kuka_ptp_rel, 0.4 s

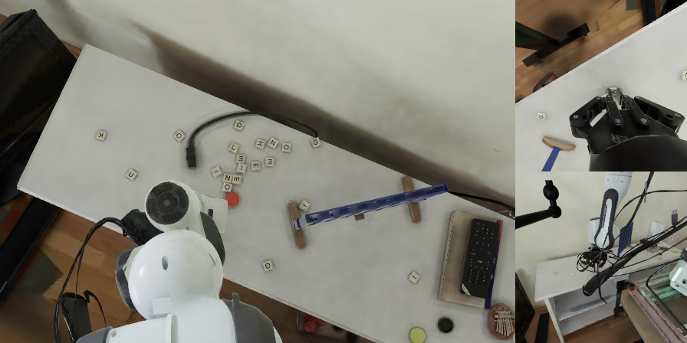R joints 31 44 2 -131 -14 174 74, 383 290 13, -1 0 -100, 43 90 0, 17. Camera 381 127 1266, 12 6 -99, 43 -90 0

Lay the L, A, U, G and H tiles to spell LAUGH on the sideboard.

PTP_REL {A1 -0.19, A2 -1.05, A3 0.22, A4 -0.59, A5 0.09, A6 -0.48, A7 -0.12}
GRIP(0.0)
